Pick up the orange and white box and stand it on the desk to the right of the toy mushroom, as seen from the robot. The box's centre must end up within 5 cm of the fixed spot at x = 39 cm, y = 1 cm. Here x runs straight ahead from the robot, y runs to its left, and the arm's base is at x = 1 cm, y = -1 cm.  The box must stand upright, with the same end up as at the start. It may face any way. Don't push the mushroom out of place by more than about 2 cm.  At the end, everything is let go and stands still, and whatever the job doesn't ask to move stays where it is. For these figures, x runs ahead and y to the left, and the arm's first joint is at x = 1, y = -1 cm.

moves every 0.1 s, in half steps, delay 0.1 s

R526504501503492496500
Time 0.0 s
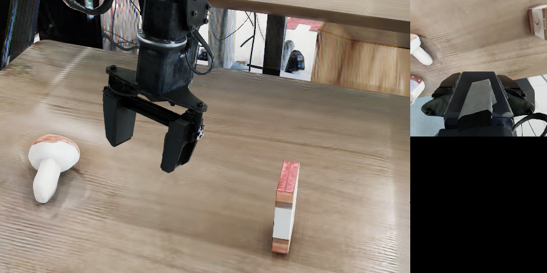C535 R489585359485598487417495556050

R553504502507486493500
R581510503508480489500
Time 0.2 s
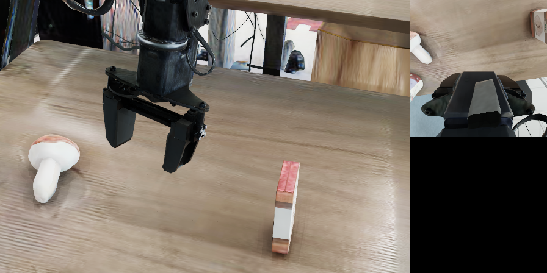C535 R492586359487598488413494549050

R601510505510478488500
R608512502510480488500
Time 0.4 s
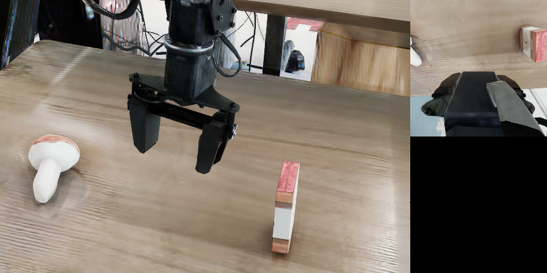C535 R501587360492599491408496538050

R608512498510480490500
R594510497510484490500
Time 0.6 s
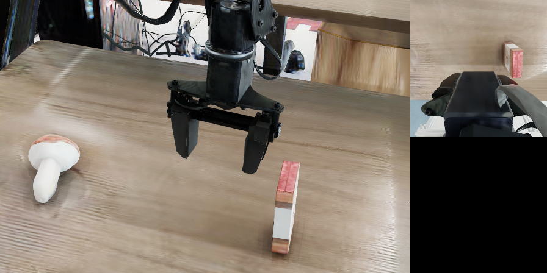C535 R510588361496600495404498528050

R578512496508490491500
R545506496503496494500
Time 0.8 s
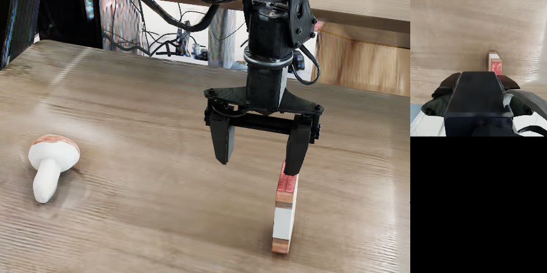C535 R517590362499600498402499522050

R523500494
R513496496
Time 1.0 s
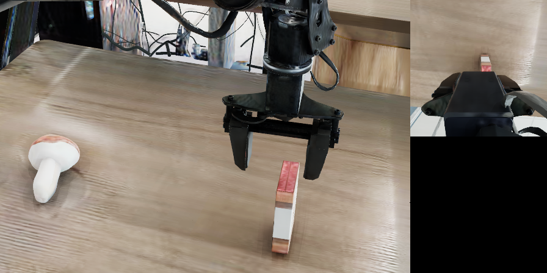C535 R519590361499600497402500522050

R511494498
R511494498
R511496498
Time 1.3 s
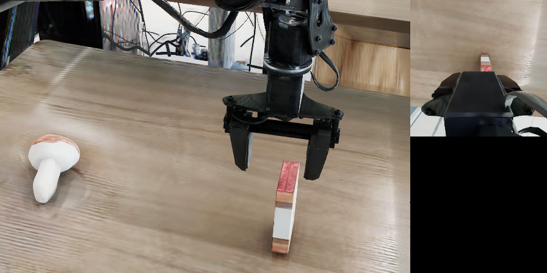C535 R519590361500600498402500522050

R509498498
R506498499
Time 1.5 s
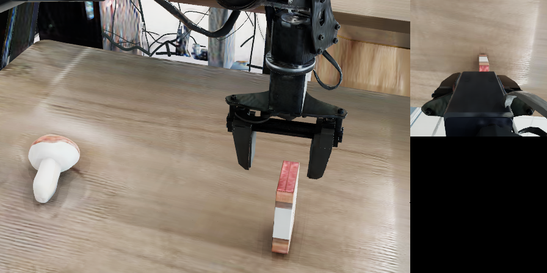C535 R520590361500600498403501523050

hold
hold
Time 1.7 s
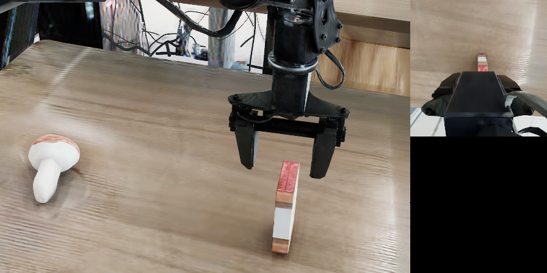C535 R520590361500600498403501523050

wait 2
R502522498
R506546499
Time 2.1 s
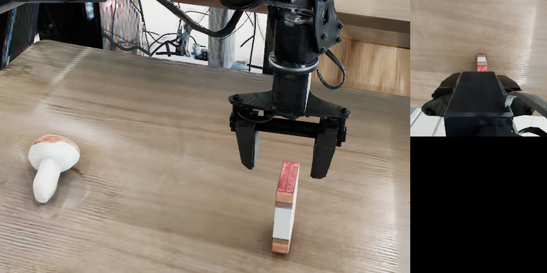C535 R521590362502600499403502523050

R504548499500500502495
R497546493497500504495
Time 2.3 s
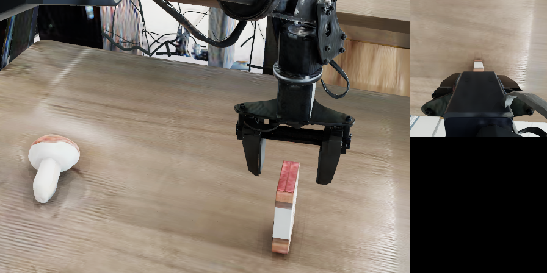C535 R522594362502600500403502523049

R495528495497500504493
R495518495497500504495
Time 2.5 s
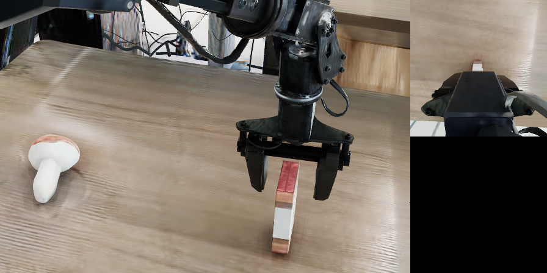C535 R522597362502600500403502523045

R494510497500500502460
R496508497500500502460
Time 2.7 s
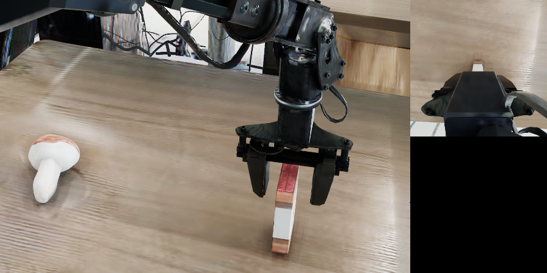C535 R522599362502600499403502523026

R494504497498500502475
R496502497500500502486
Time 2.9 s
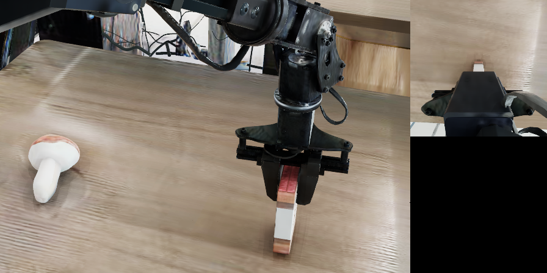C535 R522599362502600499403502523015

R496504497500500502486
R496504497500500502486
R496486497
R496468499
R491454504
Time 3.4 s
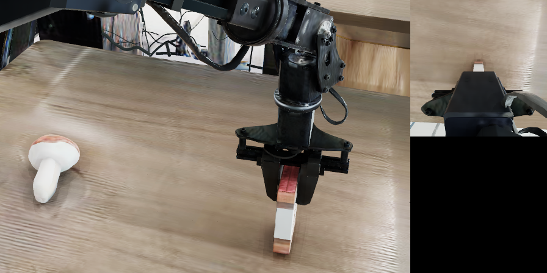C535 R521598361500600498403501523015

R488444512
R494460513
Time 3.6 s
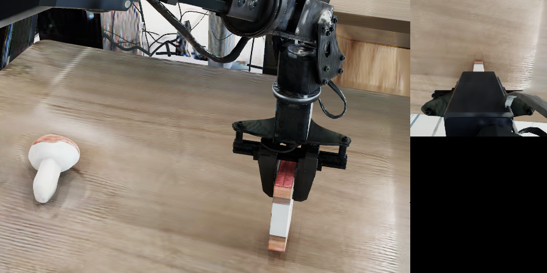C535 R521594361499600497403500523015

R494480511
R495492507
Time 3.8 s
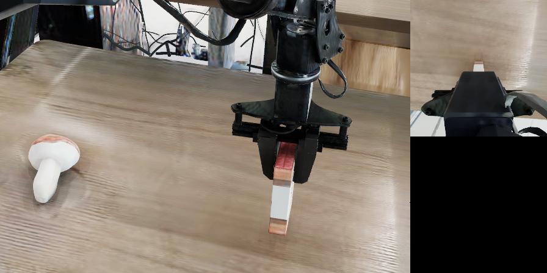C535 R521592361500600498403501523015

R497492506
R497492506
R497492506
R499494504
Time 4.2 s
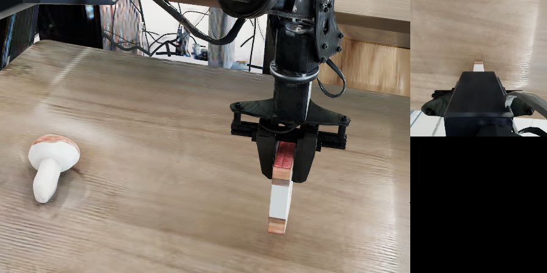C535 R520592361500600498403501523015

R500496502
hold
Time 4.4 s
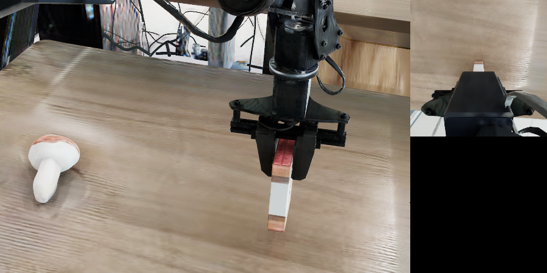C535 R520591362500600498403501523015

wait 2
R477498516
R453496532
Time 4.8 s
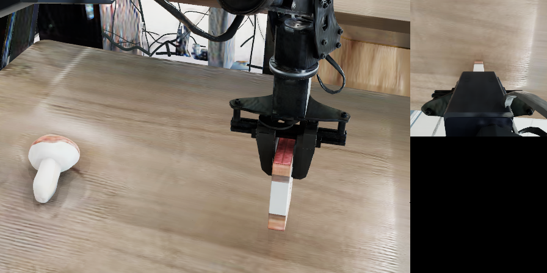C535 R520591362501600498403501525015

R430496550
R414498559
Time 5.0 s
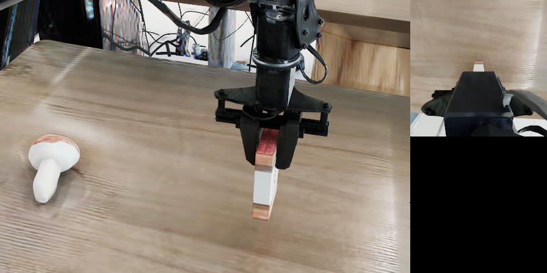C535 R514590367501600498403501525015

R409498562498494500490
R407498564498494500490
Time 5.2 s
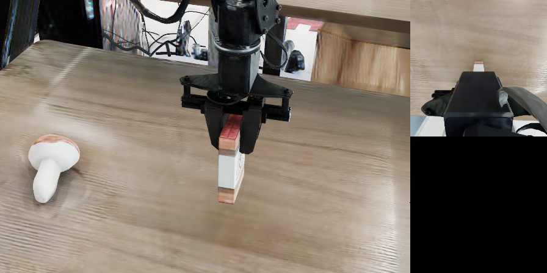C535 R507590371501600499403501525015

R407506564
R407518562500494502490
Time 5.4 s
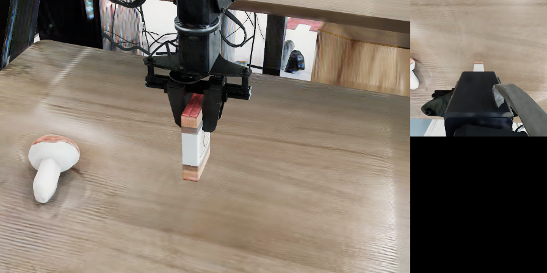C535 R499588378502600499403502525015

R433538542498494502490
R457556524
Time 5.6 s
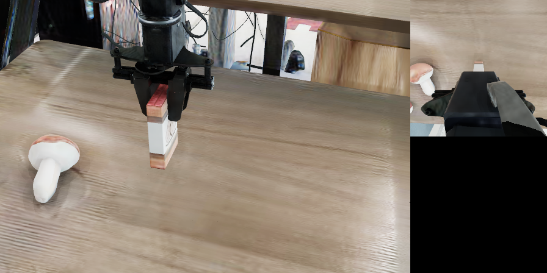C535 R490590383502600499403502524015

R479554512
R494546501
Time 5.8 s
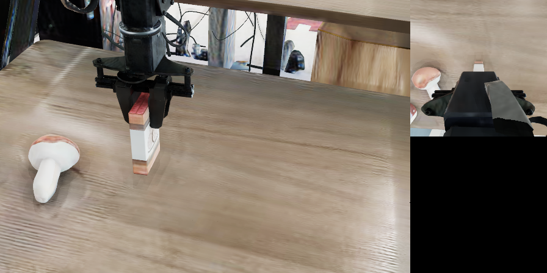C535 R487594386502600499403502522015

R498532498
R499522496
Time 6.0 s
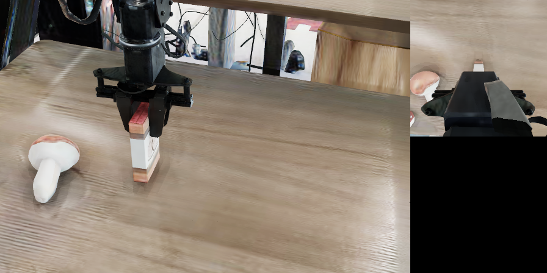C535 R487598386502600499403502522015

R499514496
R499510496
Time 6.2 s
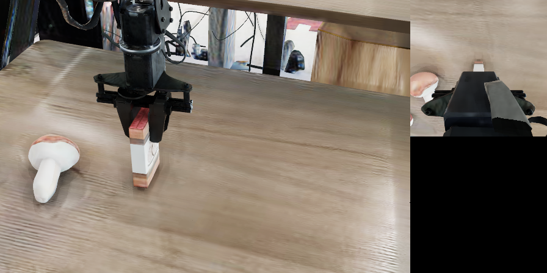C535 R487599386502600499403502522015

R499510496
R498510498
R498510498
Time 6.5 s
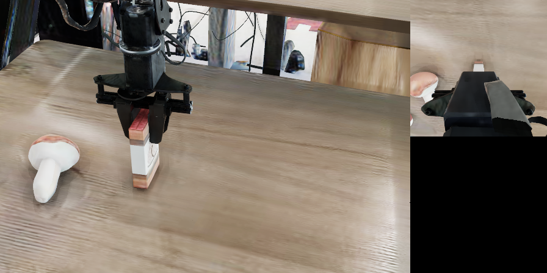C535 R487599386502600499403502522015

R498508498
R498506498
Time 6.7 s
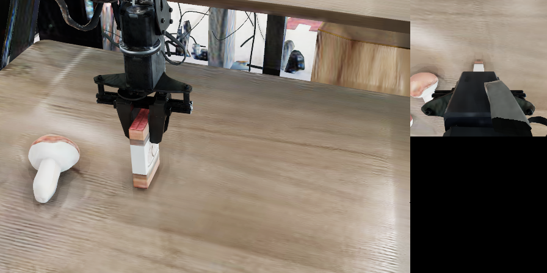C535 R487599386502600499403502522015

R500504498
R498504498
R498504498
R500504498
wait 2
R500502500500500500536
R500502500500500500536
R500500498500500500527
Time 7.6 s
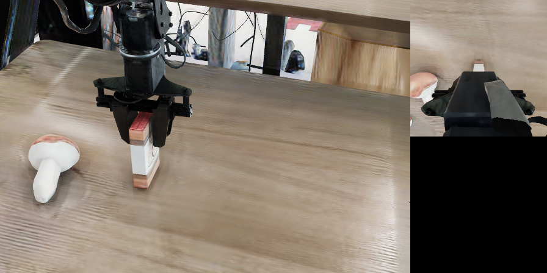C535 R487601385501600497403502522043

R501490504504500499507
R501490504
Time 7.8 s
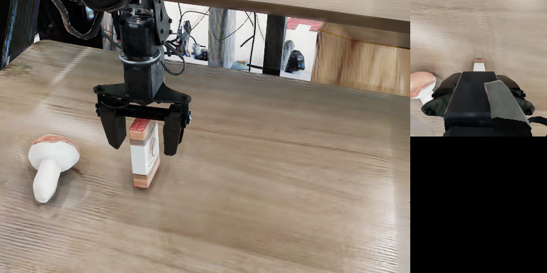C535 R487601385501600497403502522049

R502494502
R502496502
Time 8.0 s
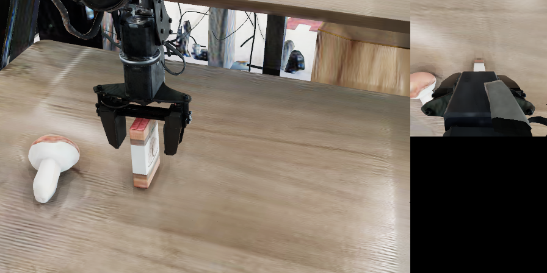C535 R487601385501600497403502522050

R502468502
R500438502
R500414498
